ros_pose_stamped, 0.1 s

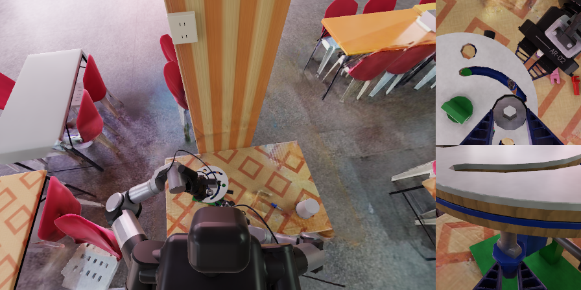R 306 2 151, 68 68 -27, 71 -70 2, 16. L 311 32 301, 0 -48 -88, -100 0 0, 33. Camera 37 -32 1314, 48 2 -88, 0 -100 -2
right_pose: {position: {x: 0.3062, y: 0.0022, z: 0.1513}, orientation: {x: -0.732, y: -0.312, z: -0.562, w: 0.225}}
right_gripper: {position: 0.0157}
left_pose: {position: {x: 0.3105, y: 0.0325, z: 0.3013}, orientation: {x: 0.685, y: -0.685, z: 0.178, w: 0.174}}
left_gripper: {position: 0.0327}

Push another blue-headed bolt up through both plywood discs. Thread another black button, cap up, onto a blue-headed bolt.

right_pose: {position: {x: 0.3055, y: 0.0030, z: 0.1540}, orientation: {x: -0.732, y: -0.311, z: -0.562, w: 0.226}}
right_gripper: {position: 0.0000}
left_pose: {position: {x: 0.3105, y: 0.0327, z: 0.3013}, orientation: {x: 0.685, y: -0.684, z: 0.178, w: 0.175}}
left_gripper: {position: 0.0000}
